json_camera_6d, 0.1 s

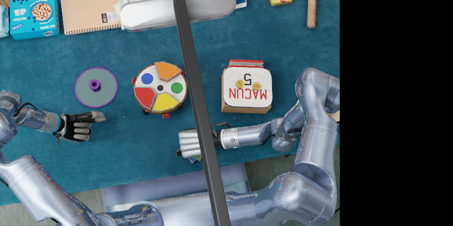R 71 111 1207, 0 28 96, -97 22 -6, 55, tips -12 94 130, -22 136 148, -29 85 92, -45 83 82, -60 78 70. L -206 11 1149, 92 -37 11, -1 27 96, 26, tips -3 94 114, 16 116 143, 19 66 66, 34 65 59, 50 71 53. Camera 1221, 0 -29 -96
{"right": {"position": [0.071, 0.111, 1.207], "rotation": [0.229, 0.936, -0.269, -0.974, 0.221, -0.060], "gripper": 0.055, "thumb": [-0.012, 0.094, 0.130], "index": [-0.022, 0.136, 0.148], "middle": [-0.029, 0.085, 0.092], "ring": [-0.045, 0.083, 0.082], "little": [-0.060, 0.078, 0.070]}, "left": {"position": [-0.206, 0.011, 1.149], "rotation": [0.388, 0.889, -0.246, -0.006, 0.269, 0.963], "gripper": 0.026, "thumb": [-0.003, 0.094, 0.114], "index": [0.016, 0.116, 0.143], "middle": [0.019, 0.066, 0.066], "ring": [0.034, 0.065, 0.059], "little": [0.050, 0.071, 0.053]}}

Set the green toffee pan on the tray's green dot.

{"right": {"position": [0.070, 0.111, 1.205], "rotation": [0.229, 0.936, -0.269, -0.973, 0.221, -0.060], "gripper": 0.042, "thumb": [-0.012, 0.093, 0.130], "index": [-0.022, 0.137, 0.148], "middle": [-0.030, 0.085, 0.092], "ring": [-0.045, 0.083, 0.082], "little": [-0.060, 0.078, 0.070]}, "left": {"position": [-0.205, 0.011, 1.149], "rotation": [0.387, 0.889, -0.246, -0.006, 0.270, 0.963], "gripper": 0.031, "thumb": [-0.003, 0.094, 0.113], "index": [0.016, 0.116, 0.143], "middle": [0.019, 0.066, 0.066], "ring": [0.034, 0.065, 0.059], "little": [0.050, 0.071, 0.053]}}
